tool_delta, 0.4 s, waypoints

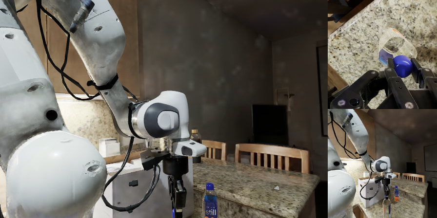R 27 284 563, -1 100 -1, -15 1 99, 30. Camera 460, 0 -3 100, 100 4 0

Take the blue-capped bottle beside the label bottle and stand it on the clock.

R500502324499499500470
